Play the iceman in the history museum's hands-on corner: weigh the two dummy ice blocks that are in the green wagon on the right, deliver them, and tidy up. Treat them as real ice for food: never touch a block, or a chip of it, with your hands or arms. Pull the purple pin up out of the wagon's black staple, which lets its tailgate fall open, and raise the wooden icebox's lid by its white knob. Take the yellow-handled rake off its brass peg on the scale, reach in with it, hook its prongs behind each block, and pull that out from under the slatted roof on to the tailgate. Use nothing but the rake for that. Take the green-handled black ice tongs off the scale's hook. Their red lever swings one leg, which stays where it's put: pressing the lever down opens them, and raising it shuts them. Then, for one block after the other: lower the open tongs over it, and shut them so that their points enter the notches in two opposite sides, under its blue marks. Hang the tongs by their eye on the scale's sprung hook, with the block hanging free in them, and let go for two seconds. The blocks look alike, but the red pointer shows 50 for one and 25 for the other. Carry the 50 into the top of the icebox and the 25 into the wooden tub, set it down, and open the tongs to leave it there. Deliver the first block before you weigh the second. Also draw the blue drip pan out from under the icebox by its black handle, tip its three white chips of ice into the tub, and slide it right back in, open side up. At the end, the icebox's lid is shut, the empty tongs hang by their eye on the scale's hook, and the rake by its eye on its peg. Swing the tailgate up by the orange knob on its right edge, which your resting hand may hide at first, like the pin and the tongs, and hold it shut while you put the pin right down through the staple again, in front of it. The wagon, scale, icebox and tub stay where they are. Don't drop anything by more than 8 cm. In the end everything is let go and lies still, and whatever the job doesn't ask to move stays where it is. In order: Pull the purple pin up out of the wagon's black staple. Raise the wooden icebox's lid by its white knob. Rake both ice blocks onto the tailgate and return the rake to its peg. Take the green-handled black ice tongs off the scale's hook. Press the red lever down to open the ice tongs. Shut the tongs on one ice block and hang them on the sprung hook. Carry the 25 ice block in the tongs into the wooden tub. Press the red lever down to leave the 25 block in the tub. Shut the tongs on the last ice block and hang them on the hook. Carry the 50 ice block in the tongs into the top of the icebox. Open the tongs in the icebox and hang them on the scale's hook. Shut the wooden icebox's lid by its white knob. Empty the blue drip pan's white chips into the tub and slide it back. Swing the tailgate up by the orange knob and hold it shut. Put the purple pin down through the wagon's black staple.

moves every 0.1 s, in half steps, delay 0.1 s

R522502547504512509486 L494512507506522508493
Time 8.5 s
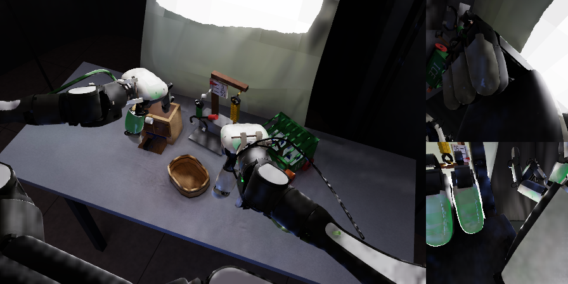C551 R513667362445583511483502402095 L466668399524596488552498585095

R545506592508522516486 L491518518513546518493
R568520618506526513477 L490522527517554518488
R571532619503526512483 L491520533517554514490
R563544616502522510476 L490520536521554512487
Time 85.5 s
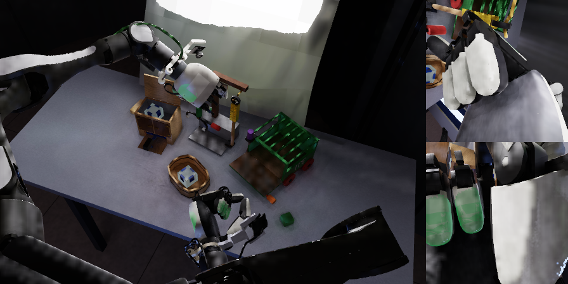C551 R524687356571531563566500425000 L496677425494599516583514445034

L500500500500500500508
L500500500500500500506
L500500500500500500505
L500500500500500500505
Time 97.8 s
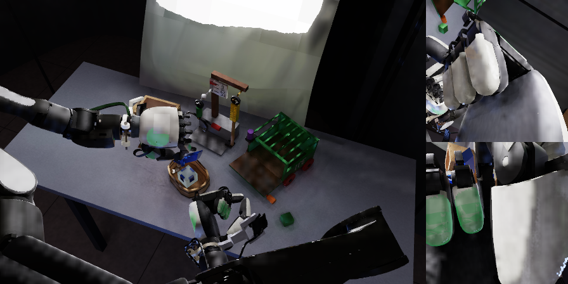C551 R524687356571531563566500425000 L482682381529595494596471497014

L415540531553518515490
L403540552554520512490
L400540560556522511490
L400542560557522513490
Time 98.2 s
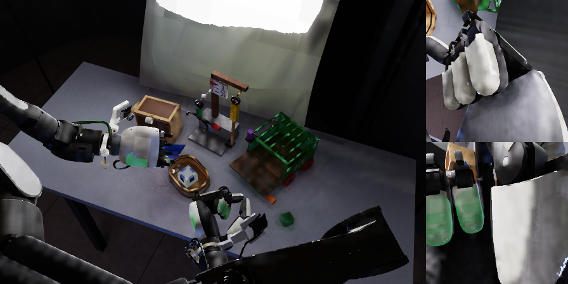C551 R524687356571531563566500425000 L465689389522594525596484477014

L416550548548518509490
L433560536538514506490
L454570524526506503490
L468578517518500501490
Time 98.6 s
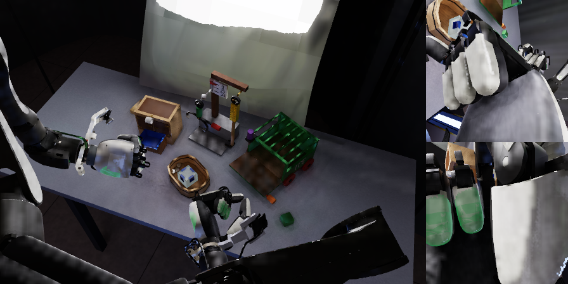C551 R524687356571531563566500425000 L451700397520584550593500464014

L487562510508498498490
L500546504
L503532507
L505530511
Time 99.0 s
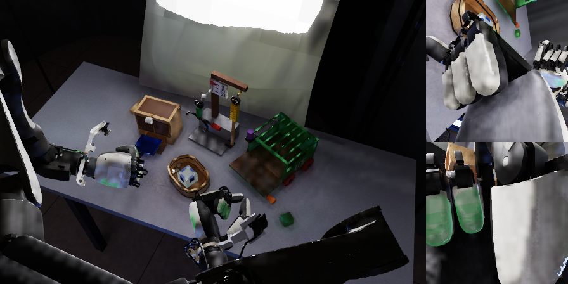C551 R524687356571531563566500425000 L450709398520582553594500465014

L503520507
L502508504
hold
hold
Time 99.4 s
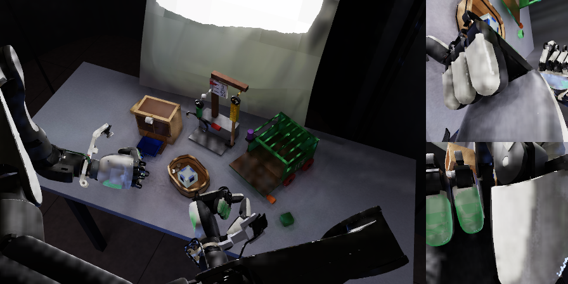C551 R524687356571531563566500425000 L450712399520582553594500465014

hold
L501500506501502502490
L501500513502506504490
L501498513
L500498515
L502500514
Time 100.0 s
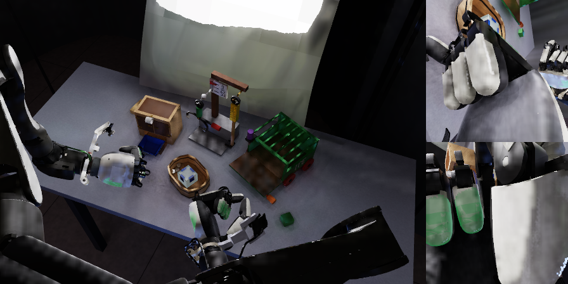C551 R524687356571531563566500425000 L451712401520582553593501463014

L501500513
L502500514
L504500514
L503500512
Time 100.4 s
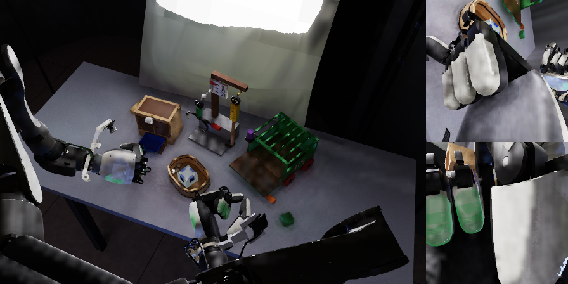C551 R524687356571531563566500425000 L451711404520582553593502463014

L503500512
L504500514
L505500515
L505500515
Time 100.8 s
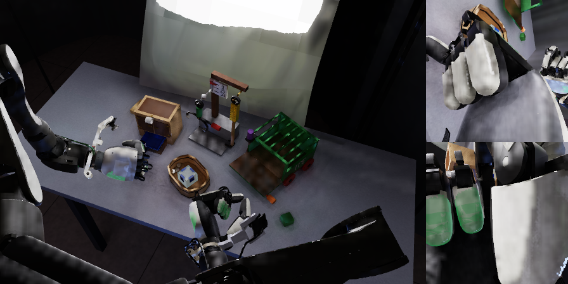C551 R524687356571531563566500425000 L452711406520582553593502463014

L507500515
L505500515
L505502515
L505502515
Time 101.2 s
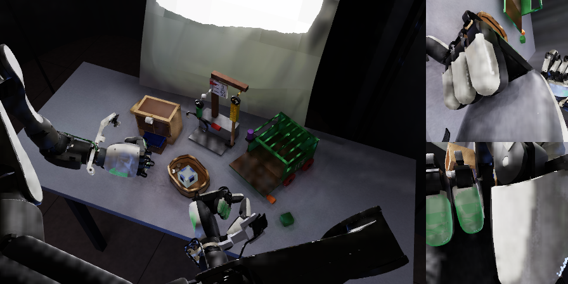C551 R524687356571531563566500425000 L453711409520582553593501463014

L505500515
L504500514
L504500514
L504502514
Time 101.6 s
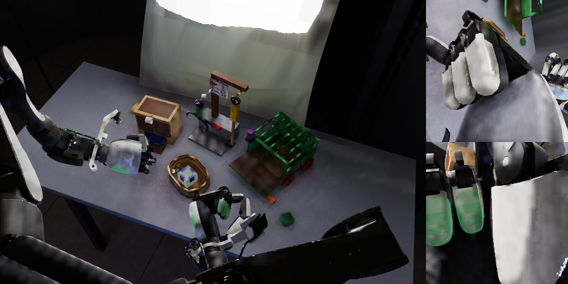C551 R524687356571531563566500425000 L454711411520582553593501463014

L505502515
L505500515
L507500515
L505500515
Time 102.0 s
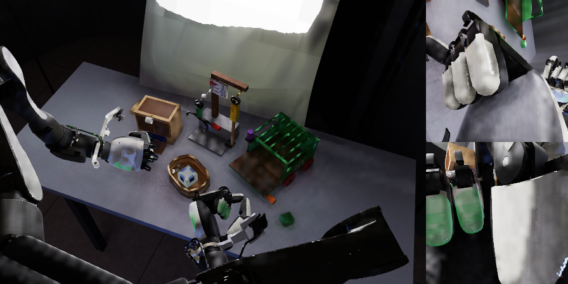C551 R524687356571531563566500425000 L455711414520582553593502463014

L505500515
L505500515
L505502515
L503502512
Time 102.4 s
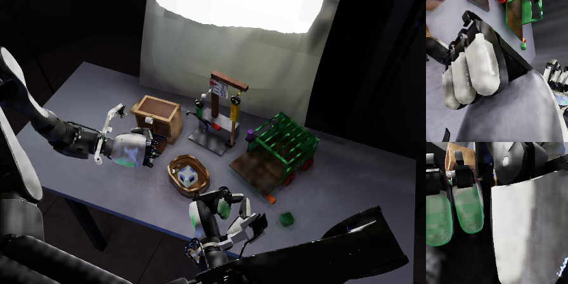C551 R524687356571531563566500425000 L456711417520582553593501463014

L502502508
hold
hold
hold
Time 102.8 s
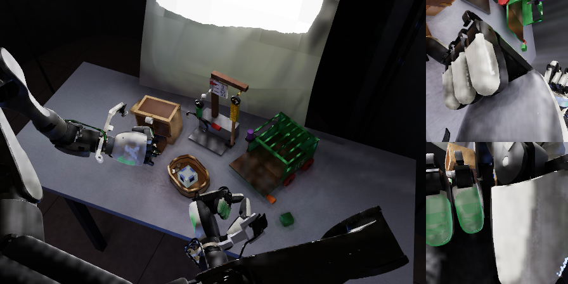C551 R524687356571531563566500425000 L457711418520582554593501463014

hold
L500500500500500500530
L500500500500500500530
L499500498500500500523
L500500500500500500513
L500500500498500501509
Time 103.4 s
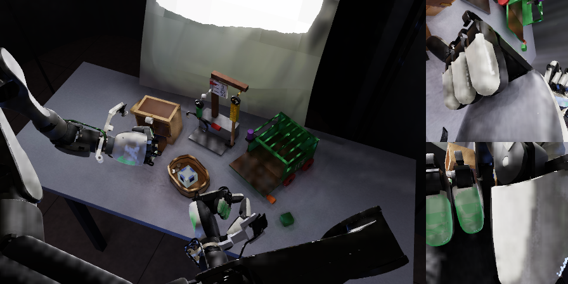C551 R524687356571531563566500425000 L457711418520582554593501463031

L500500500500500500507
L500500500500500500505
L500500500500500500505
hold
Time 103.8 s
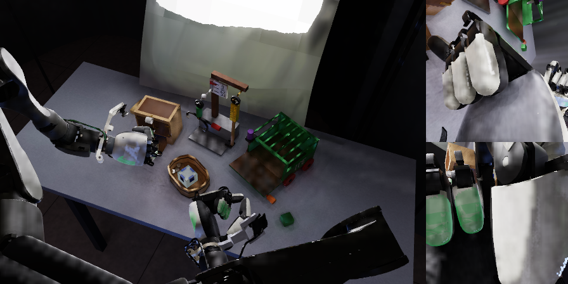C551 R524687356571531563566500425000 L457711418520582553593501463034

hold
R520484519496514530514 L496484491
R540470539494526558507 L494468483
R546454543498532567508 L493456479
R542458533500530566507 L491454480
R534478517497530565510 L535434466492500497500
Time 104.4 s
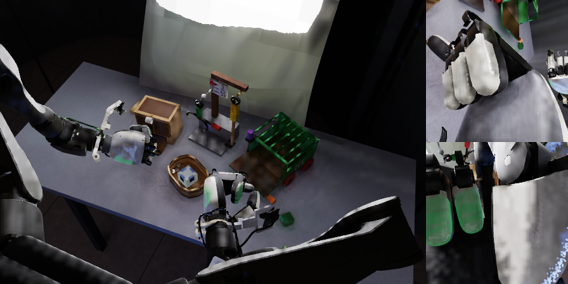C551 R532685361556570545541524412003 L456704414520583552593502463034

R531490510495532566509 L579412452487502495500
R525502506495534566512 L602396435489502494500
R521508503495534564510 L594398423491504500500
R516516501497536565512 L586408418493498508500
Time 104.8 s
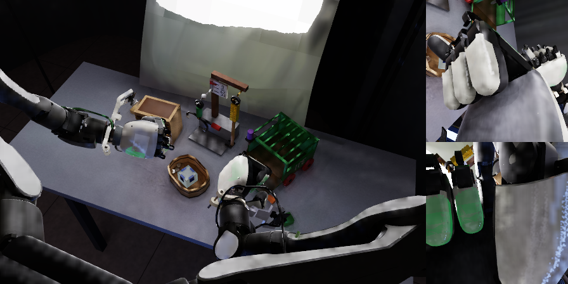C551 R535688362524592531505531405011 L475686402522587544593496463034

R516522501496538563510 L585410421497492512500
R518528505496540563513 L584432463503476516500
R521532508497544561511 L583450508513464518500
R526534512498546558513 L602476550509448515500
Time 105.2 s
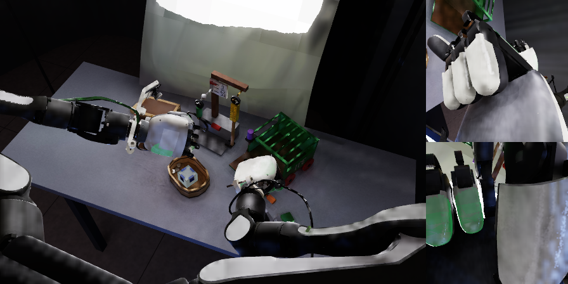C551 R536693361490596526470522407018 L488674396510588546597503474034

R526538514498548558511 L630488570510438511500
R536540521501552555513 L666490568520440500500
R544544524502554552511 L687500546515444491500
R556548527505556548513 L693522494509452487500
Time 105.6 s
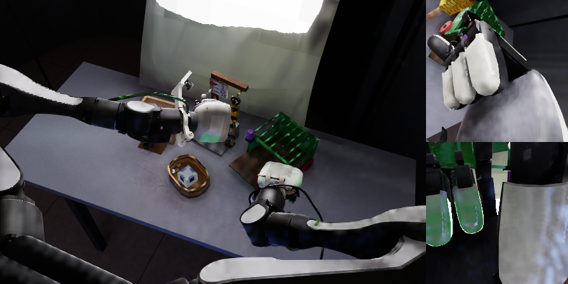C551 R540701365462585537433502426027 L507675407489587549599507509034

R563554526504558547511 L695538456506456484500
R544536515500536524509 L643530451504474489500
R521516503498510505507 L583518461502488495500
R500502500500500500506 L535506480
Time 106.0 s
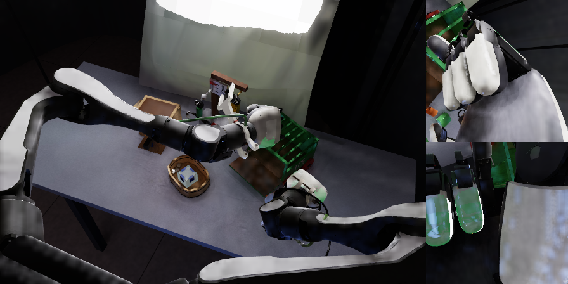C551 R549708368457576548417488446033 L532680400487587547597501526034

R496502500500498500505
R497500499500500500505 L493500510
R497500499500500500505 L497500503
hold
